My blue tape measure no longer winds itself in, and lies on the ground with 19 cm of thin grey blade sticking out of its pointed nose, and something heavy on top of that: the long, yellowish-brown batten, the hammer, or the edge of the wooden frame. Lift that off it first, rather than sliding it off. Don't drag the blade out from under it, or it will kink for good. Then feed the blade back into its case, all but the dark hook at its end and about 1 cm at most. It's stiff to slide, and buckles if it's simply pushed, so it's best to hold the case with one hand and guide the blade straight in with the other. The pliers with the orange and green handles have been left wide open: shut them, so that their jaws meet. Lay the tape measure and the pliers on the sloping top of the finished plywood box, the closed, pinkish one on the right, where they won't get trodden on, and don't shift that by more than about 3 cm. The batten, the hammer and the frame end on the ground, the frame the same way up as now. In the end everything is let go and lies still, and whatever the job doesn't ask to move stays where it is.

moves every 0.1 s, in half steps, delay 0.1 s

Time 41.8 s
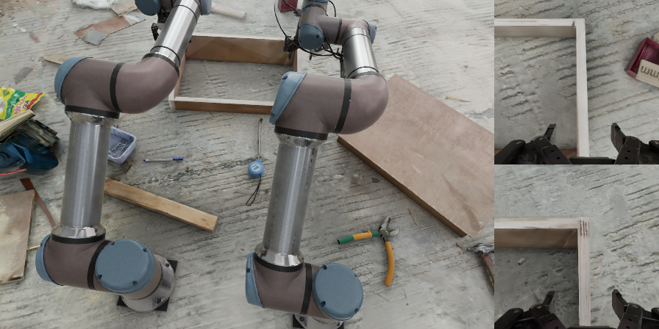C559 R556701498501597524600500495076 L433700504500600500400500505075

R434506433506500497500
R422508414508500497500
R412512393508500497500
R404516372510500499500
R397520350510500499500
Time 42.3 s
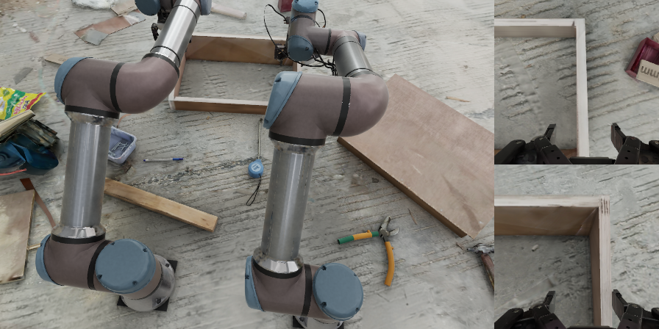C559 R546702487502596527600499495076 L433700504500600500400500505075

R395522330510500499500
R395526310512500499500
R399530294512498499500
R404532277512498499500
R410536266512498499500
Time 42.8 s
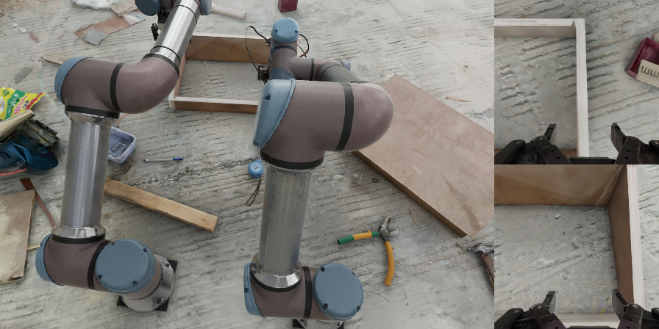C559 R530705462503595532600499495076 L433701504500600500400500505075

R419538257512500499500
R429538252512500501500
R439540253512500501500
R450538260510500501500
R459538271510500501500
